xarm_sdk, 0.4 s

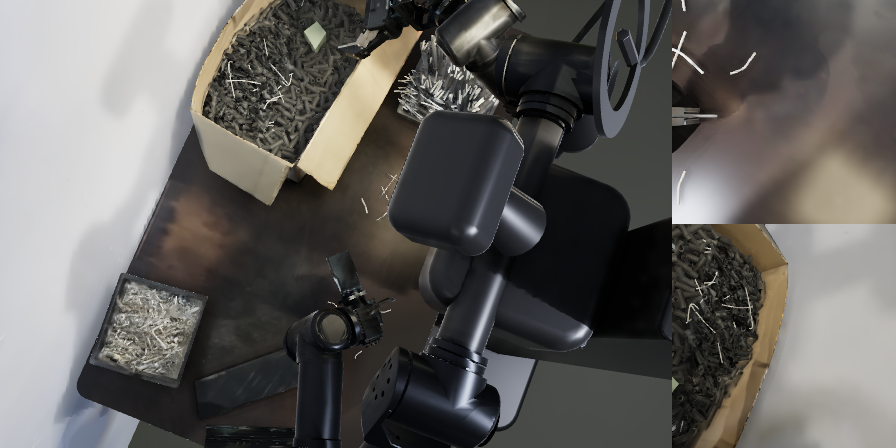R 355 -325 266, 79 23 -58, 26 -97 -2, 107. L 115 156 19, -1 0 -100, -74 -67 1, 2. Camera 151 194 1356, 6 -15 -99, -93 -38 0
right.set_servo_cartesian([354.8, -325.4, 266.0, -177.8, -54.8, 13.4])
right.set_gripper_position(850)
left.set_servo_cartesian([114.6, 155.7, 18.6, 179.5, 0.3, -47.6])
left.set_gripper_position(17)

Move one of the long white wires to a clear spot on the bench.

left.set_servo_cartesian([116.7, 155.6, 35.9, 179.9, 0.0, -47.6])
left.set_gripper_position(0)
